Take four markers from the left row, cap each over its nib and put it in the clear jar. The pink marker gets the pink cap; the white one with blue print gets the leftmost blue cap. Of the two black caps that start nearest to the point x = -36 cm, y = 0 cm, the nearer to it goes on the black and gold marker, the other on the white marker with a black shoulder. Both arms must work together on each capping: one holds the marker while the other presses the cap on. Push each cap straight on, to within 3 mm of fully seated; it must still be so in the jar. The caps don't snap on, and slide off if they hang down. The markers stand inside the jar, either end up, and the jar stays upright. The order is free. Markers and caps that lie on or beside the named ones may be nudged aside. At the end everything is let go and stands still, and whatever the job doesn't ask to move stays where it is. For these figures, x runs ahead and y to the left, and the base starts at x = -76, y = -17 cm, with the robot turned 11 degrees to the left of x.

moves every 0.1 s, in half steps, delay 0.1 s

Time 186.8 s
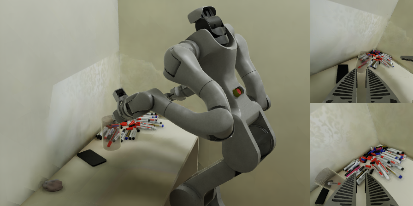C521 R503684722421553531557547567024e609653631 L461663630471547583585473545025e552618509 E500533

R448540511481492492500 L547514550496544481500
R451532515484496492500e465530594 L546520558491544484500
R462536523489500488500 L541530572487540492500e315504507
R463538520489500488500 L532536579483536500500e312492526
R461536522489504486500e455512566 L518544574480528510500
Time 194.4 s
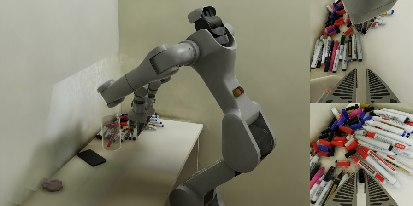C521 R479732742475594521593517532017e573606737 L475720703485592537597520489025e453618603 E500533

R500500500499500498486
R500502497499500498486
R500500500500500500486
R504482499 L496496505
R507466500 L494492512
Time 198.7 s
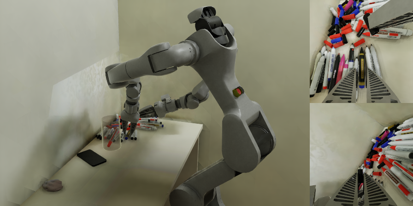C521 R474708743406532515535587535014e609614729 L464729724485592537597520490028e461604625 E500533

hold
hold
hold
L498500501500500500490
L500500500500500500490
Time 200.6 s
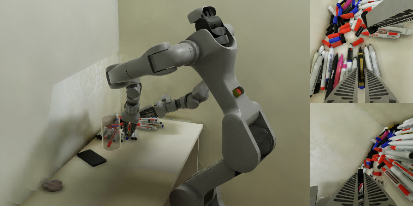C521 R474708743406532515535587535014e609614729 L464730724485592537598520490017e461604625 E500533

L510502500
L512502499
L513502498
L513504498
L510502497
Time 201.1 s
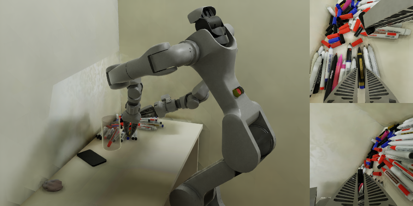C521 R474708743406532515535587535014e609614729 L465730724485592537597520490017e461605625 E500533

L509500498
L504500499502500499506
L499500498502500499506
L497500500500500500505
hold
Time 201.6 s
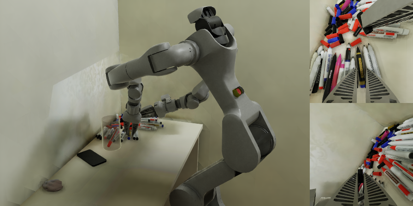C521 R474708743406532515535587535014e609614729 L466730723485592537597520489022e461605625 E500533

hold
hold
hold
L500502500500484500500
L499502498500470500500
L506512495499480498500
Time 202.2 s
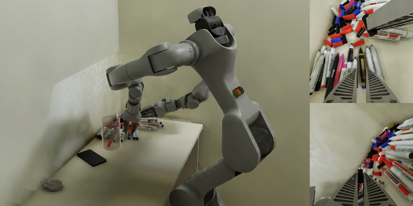C521 R474708743406532515535587535014e609614729 L465729724482591537598521497022e462606625 E500533

L508516497499494498500
L503512500
L502510503
L501506502
L503504500
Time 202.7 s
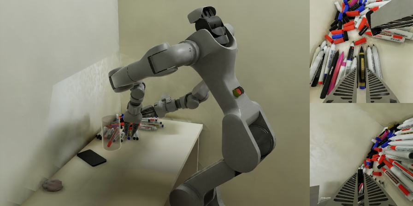C521 R474708743406532515535587535014e609614729 L465731724480592535598520502022e464608626 E500533

hold
hold
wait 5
L500500500500500500478
L500500500500500500478
L500500500500500500485
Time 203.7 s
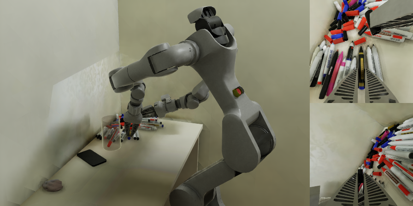C521 R474708743406532515535587535014e609614729 L465732724480592535598520502016e464608626 E500533

L500500500500500500485
L500500500500500500485
R499496498501500504490 L502482499
R498492494502502509490 L506466498
R499492488504506512490 L510444493
R499492486505506516490 L510432490500498497490
R498492477504506519490 L511436472501496492490
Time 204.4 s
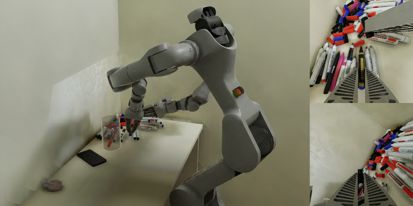C521 R473706742405524518529589536014e608617728 L467724723481592535598519503016e460607622 E500533

R498494474506506521490 L512448453503494488490
R496496468507506522490 L513468428508492481490
R495500466506506521490 L515486411512488476490
R492500456503502518490 L511498404517488472490
R490496450502498516490 L509500408521488472490
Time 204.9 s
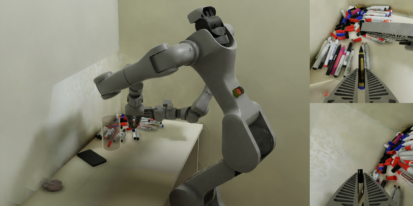C521 R471701737403504524513591540014e603629724 L473713710493590542599504509016e450610601 E500533

R487492447502494513490 L501498422529490476490
R487492442503492510490 L496496435536492478490
R487492442502490506490 L496496445536494481490
R488492441501486502490 L494498452534494482490
R491496444500484497490 L495498466525496486490
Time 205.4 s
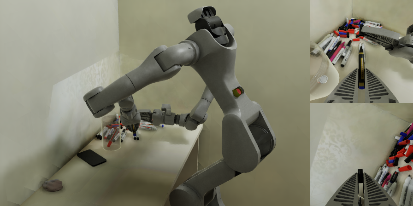C521 R468699724402494518503591542014e600636720 L474710696506574567598481512016e447613564 E500533

R488494451498484494490e509486508 L495502474514496492490
R490494467499490496490e512488506 L496500488508498497490
R498500481499494496490 L499500496
R500502487
R499498496
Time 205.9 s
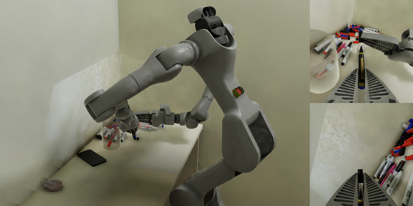C521 R467699715400498509502591542014e601634721 L473710692508567574596475512016e450613553 E500533

hold
R499500496
R499500496
R499500496
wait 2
R504506492
R510512483
R509514476
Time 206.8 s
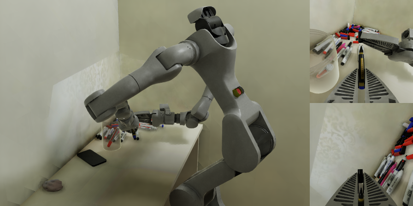C521 R467699714400498508502591542014e601634721 L473710692508567574596475512016e450613553 E500533

R508514474
R508512474
R508512474
R508510477
R506508481
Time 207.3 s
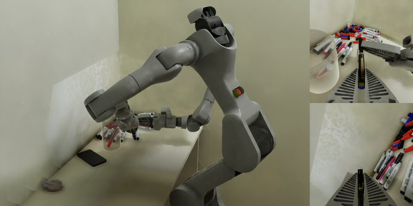C521 R469702708400498508502591542014e601636719 L473710692508567574596475512016e450613553 E500533

R505508484
R505508486
R503506488
R503506490
R502504493
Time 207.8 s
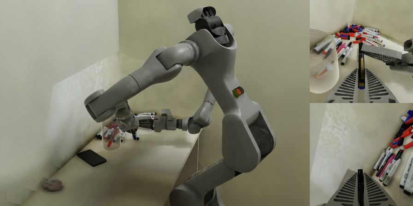C521 R469703705400498509502591542014e601638718 L473710692508567574596475512016e450613553 E500533

R502502493
R501502494
R502502496
R502502496
R501502494
R502502496
R502502496
R502502496
R502502496
R500502497
R500502497
R502502496
R500500497498500501519
R500500500498500501519
R498498494502488493517 L499498498503500498490
R496496498506480485500 L498502494505502496490
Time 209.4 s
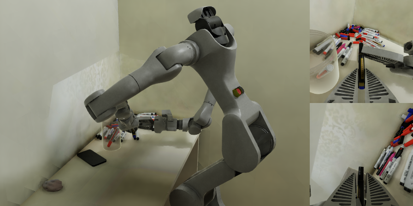C521 R470704703400499506502591542029e601637718 L473709692508566575596475511016e450613552 E500533

R488484507510474483500 L497504490508500497490
R486480508511472482500 L498504491509500496490
R484478509513470478500 L502506489510502493490
R482478506514466475500 L500506487512502493490
R481474504514462472500 L499506486514502492490
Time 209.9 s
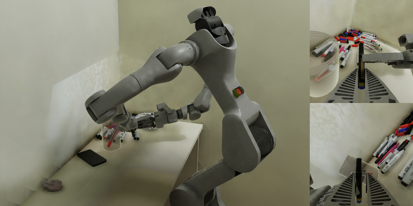C521 R471705698404519480507587549030e601620729 L472708692511559580595471508016e452613549 E500533

R482474503514460469500e498426527 L501506484514502492490
R482472503513460468500e482436526 L498506484515502494490
R489480498512460463500 L501506484515502494490
R490482497513460460500 L501506484515502494490
R486480495511462462500 L501504484515504494490
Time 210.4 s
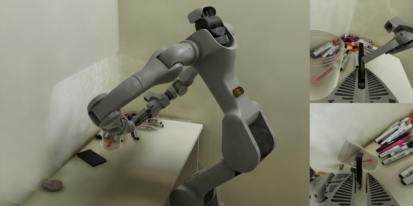C521 R471704694428550452514578561030e595603736 L471706690516546588594465501016e454615546 E500533

R485480494511466464500 L500504487514504495490
R488484491509468466500 L502504489512504496490
R491486492507472470500 L506504491511504494490
R490488490507476472500e393484488 L504504492509502496490
R490488490505480476500e403494481 L504504492509502496490
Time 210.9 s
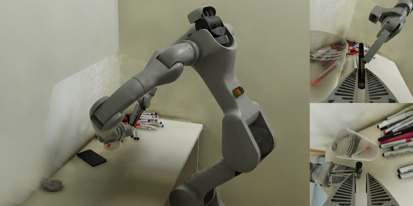C521 R471702692463571441519568571030e569593739 L470705688519535592593462495016e456618546 E500533

R497494490504482475500 L507504492509504496490
R497496492502490486500 L505506494
R492496493 L506506495
R493498498 L508504497
R494498499 L508504497
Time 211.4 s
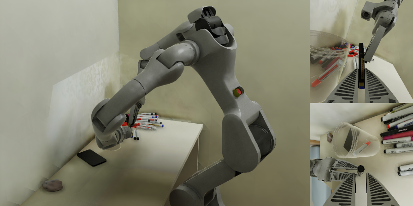C521 R471701691479577440520564574030e554592736 L469705687521530593592461492016e457621546 E500533

R494496499 L508504497
R494496499 L506502498
R494496499
R496498501
R496498501
